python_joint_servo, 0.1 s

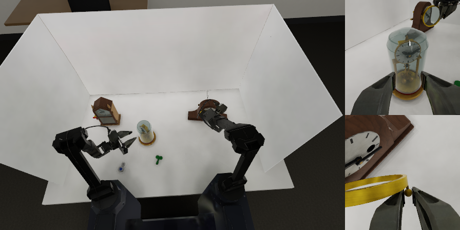R joints 12 9 33 -28 42 84, 363 -275 111, 20 -26 -94, -78 -62 1, 10. L joints 18 20 60 77 -74 -9, 313 193 132, 54 -80 -26, -83 -55 -2, 39. Camera -163 -31 1092, 53 -1 -85, -6 -100 -2
right.servo_j([0.213, 0.160, 0.584, -0.491, 0.732, 1.469])
right.gripper.move(0.010)
left.servo_j([0.318, 0.354, 1.042, 1.342, -1.286, -0.152])
left.gripper.move(0.039)

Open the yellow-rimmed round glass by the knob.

right.servo_j([0.307, 0.172, 0.557, -0.487, 0.842, 1.712])
right.gripper.move(0.008)
